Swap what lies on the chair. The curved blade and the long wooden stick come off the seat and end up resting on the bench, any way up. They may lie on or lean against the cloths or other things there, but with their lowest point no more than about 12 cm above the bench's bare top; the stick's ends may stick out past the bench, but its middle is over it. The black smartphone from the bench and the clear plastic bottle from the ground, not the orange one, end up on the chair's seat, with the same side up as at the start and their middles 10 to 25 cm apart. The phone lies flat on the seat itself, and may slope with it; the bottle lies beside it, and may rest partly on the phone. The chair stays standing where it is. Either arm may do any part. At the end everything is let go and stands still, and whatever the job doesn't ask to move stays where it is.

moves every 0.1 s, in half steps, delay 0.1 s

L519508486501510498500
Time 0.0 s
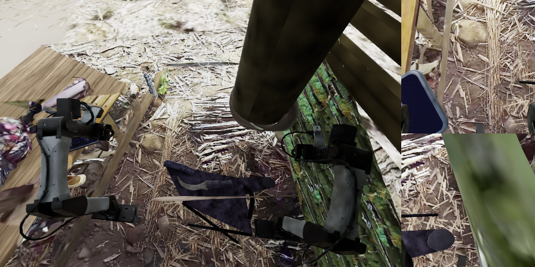C558 R612672332500589545600503494098 L393671354505588548599500488098

L539518471501520498500
L571530444504538498500
L597532427509550494500
L612536416511560491500
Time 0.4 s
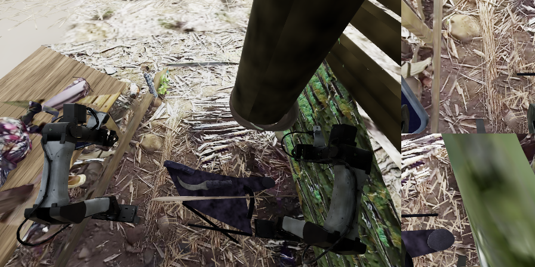C558 R612672332500589545600503494098 L399676349511589545597500477098

L616540416512564489500
L618548417511566488500
L618552420511566488500
L617554419511566488500
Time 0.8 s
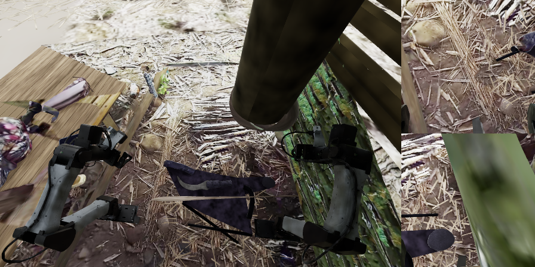C558 R612672332500589545600503494098 L417685333529586541583498445098

L614554420510564485500
L608556421508562484500
L607558422508558481500
L607560422509558479500
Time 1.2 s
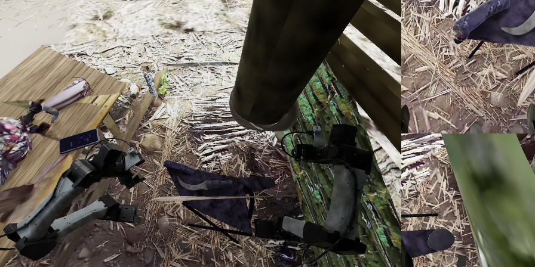C558 R612672332500589545600503494098 L435697318546584528555498416098

L607560422507558478500
L604558430507554478500
L602552433507552476500
L592538446507544476500
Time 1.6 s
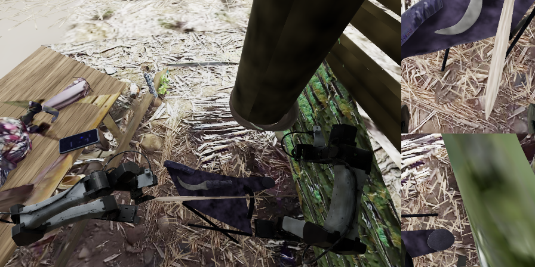C558 R612672332500589545600503494098 L449711304557581511522498402098

L580526455504536476500
L557502476504522479500
L538488489502512482500
L521484497502506487500
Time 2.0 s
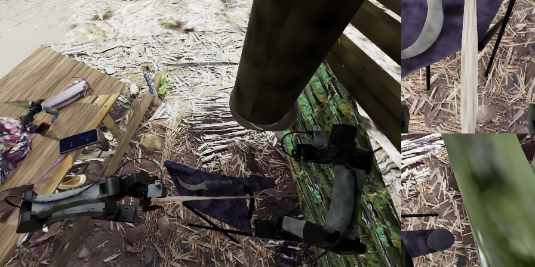C558 R612672332500589545600503494098 L458718297562578501505498400098

L514486497501504491500
L508490496499504494500
L506492494499504494500
L503494495
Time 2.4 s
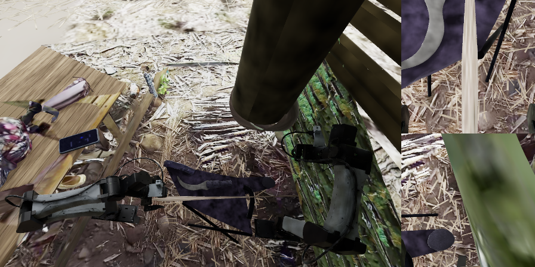C558 R612672332500589545600503494098 L460717297565576501504498400098

L502496497
hold
hold
hold
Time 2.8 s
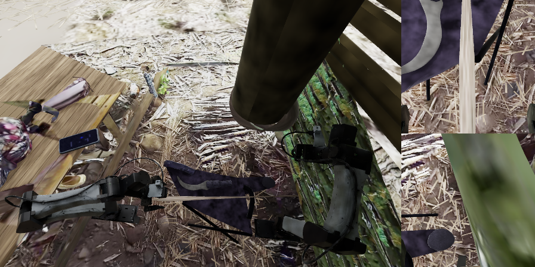C558 R612672332500589545600503494098 L461716297566575500502498400098

hold
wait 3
L509522501500500493462
L519544503501498484462
L526562505500498478479
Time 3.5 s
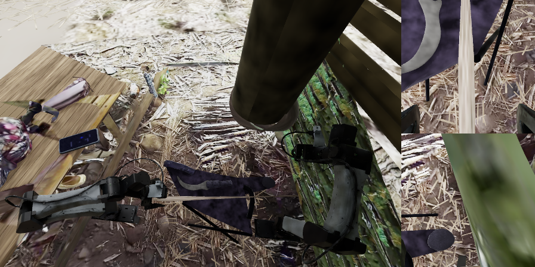C558 R612672332500589545600503494098 L460719296567574500502498400071

L535556509502498472500
L541538511503498473500
L543528512504496476500
L537504513503496481500
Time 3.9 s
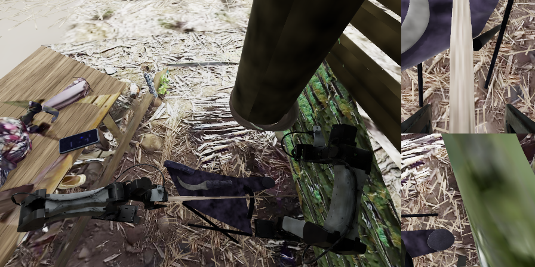C558 R612672332500589545600503494098 L461733296571571499501498400060

L528490512501496484500
L524476511503496485500
L516484506501498491500
L508492503
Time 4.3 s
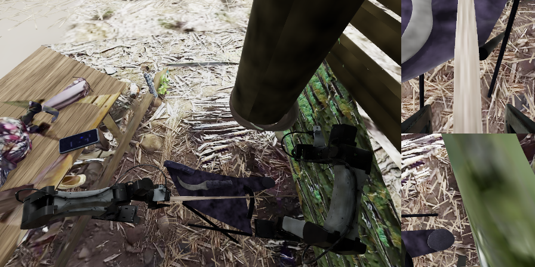C558 R612672332500589545600503494098 L465734297575566500502499400060

L505496503
L503498502498498499460
L503498499498498499460
L502500501497498501460
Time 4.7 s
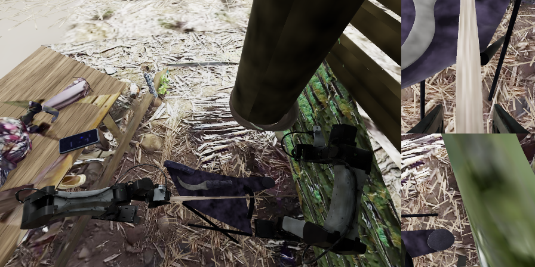C558 R612672332500589545600503494098 L465733297576565501502499400032

L502500501500500500478
L501500503500500500480
L500500500500500500480
L500500500500500500480
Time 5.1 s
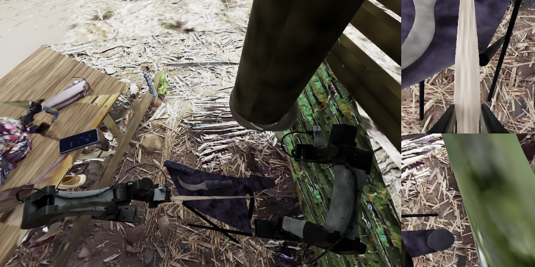C558 R612672332500589545600503494098 L466733297576565501502498400021

L486478503502502504490
L470458509503502507490
L452434525507504512490
L440424539510508514490
L427428540513514521490
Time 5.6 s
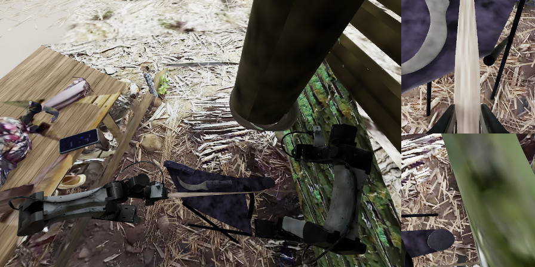C558 R612672332500589545600503494098 L462725301576565504505501400021

L417440531511520524490
L412444516511526524490
L411440508510528521490
L413436500511530519490
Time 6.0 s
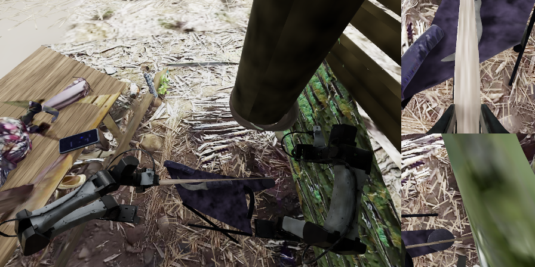C558 R612672332500589545600503494098 L451713313570571511505510401021

L416434497511530517490
L426440492508528513490
L435450486505528511490
L461470472501526506490
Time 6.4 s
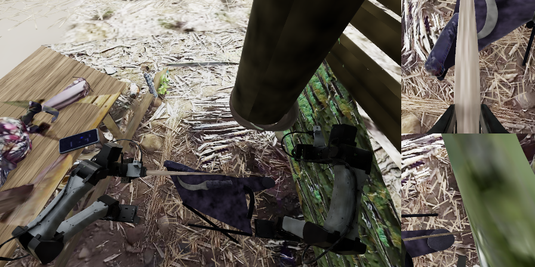C558 R612672332500589545600503494098 L438701320564575515500520402021

L483484464497522501490
L498494463494518498490
L504492469493514496490
L505490474496510495490
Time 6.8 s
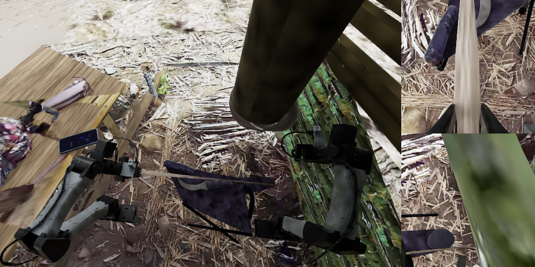C558 R612672332500589545600503494098 L433700319562577512493520402021

L504488479496508495490
L506490484496506495490
L504492491
L503496495
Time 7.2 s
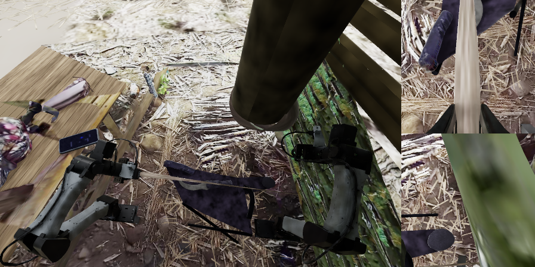C558 R612672332500589545600503494098 L434699317564577508490519402021

hold
hold
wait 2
L481482514504498501490
L463466526509498501490
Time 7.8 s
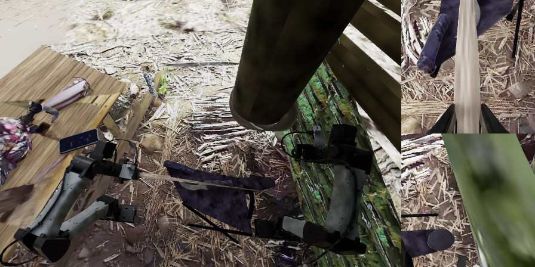C558 R612672332500589545600503494098 L434698316564576507489519402021

L437446547513496502490
L424442553515496503490
L418454558507490507490
L420466555501486510490
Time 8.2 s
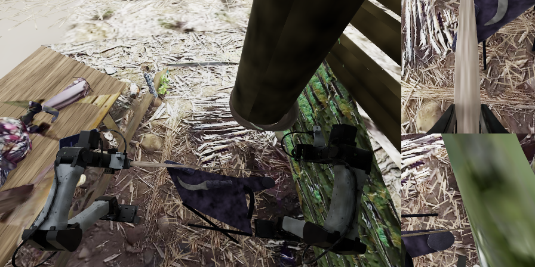C558 R612672332500589545600503494098 L423688327562576521498528404021

L430484552488476514490
L433494549482466517490
L442504548474456517490
L443508549468444515490
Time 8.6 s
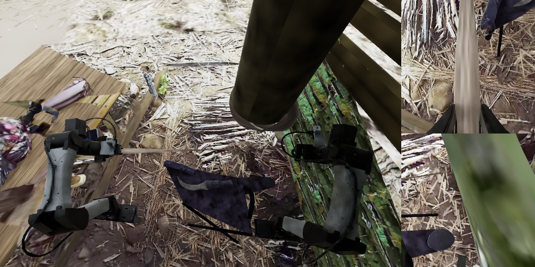C558 R612672332500589545600503494098 L413683338556578527509527404021

L451506552469438511490
L455500557472434506490
L464494560476432501490
L469490564481430497490
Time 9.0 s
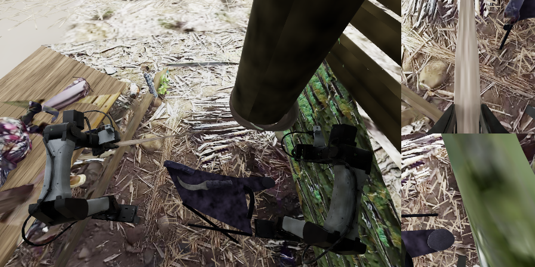C558 R612672332500589545600503494098 L407681346546583530534515407021

L476486565486428493490
L479482568488428492490
L480478573492428490490
L481476579496428488490
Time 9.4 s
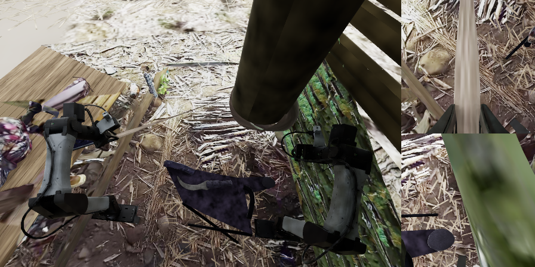C558 R612672332500589545600503494098 L406678354541583537561505421021

L479478582499426487490
L479476585502426489490
L479474589507426490490
L477472593509424489490
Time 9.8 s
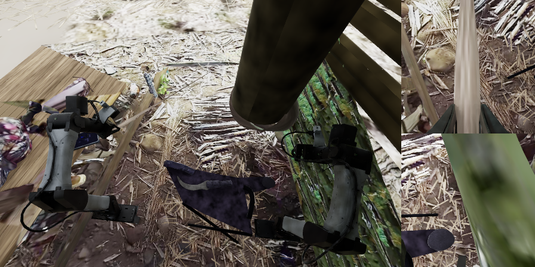C558 R612672332500589545600503494098 L406674363535582546582497443021

L473472595511424491490
L470472595516422491490
L466472598517422492490
L464474596519422493490
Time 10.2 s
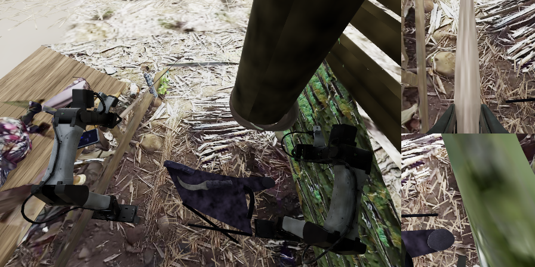C558 R612672332500589545600503494098 L407671374524579556595491471021

L462474600521420494490
L461476599522420496490
L457480596524420497490
L453482596526420498490
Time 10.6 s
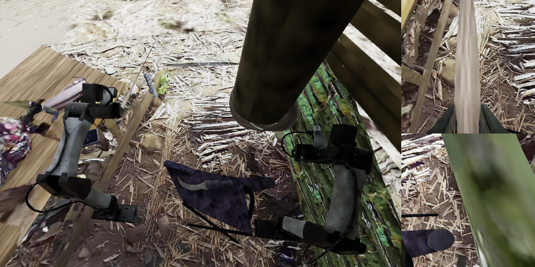C558 R612672332500589545600503494098 L407670385510577563599487501021

L448486593527418499490
L447488590527418499490
L444492588529418500490
L442494584529420500490
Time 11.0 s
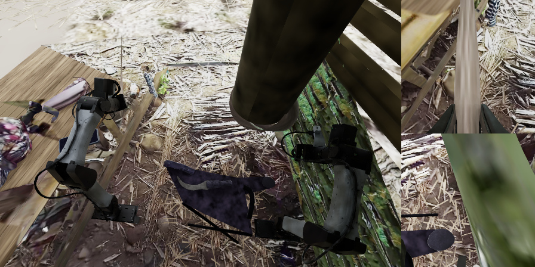C558 R612672332500589545600503494098 L404672397491574567593483531021

L441498578529420503490
L440502575531420504490
L443504563530426506490
L446504553527434506490
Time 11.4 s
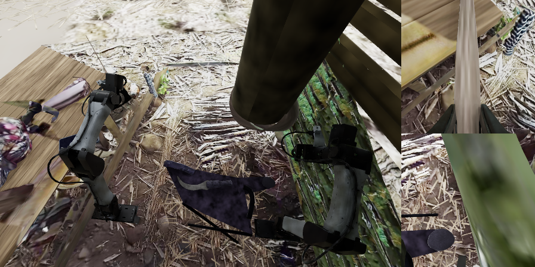C558 R612672332500589545600503494098 L400675409472570566579477557021

L452506535521448504490
L459510521516460506490
L466520508508470506490
L469528506504474505490
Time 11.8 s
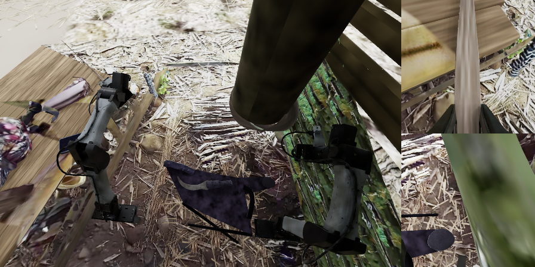C558 R612672332500589545600503494098 L398679414462567564566471569021

L472528506503480507490
L472526506501482510490
L473520504499484512490
L477520502499486512490
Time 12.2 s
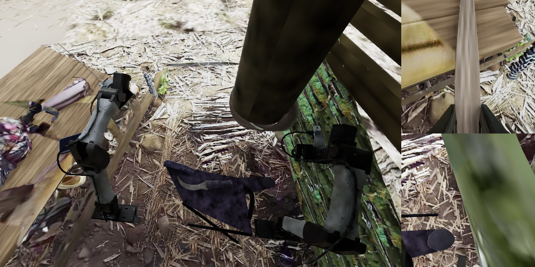C558 R612672332500589545600503494098 L398680414462567564563468571021

L477520502499486512490
L477520502499486512490
L476518501498488511490
L478514497498488511490
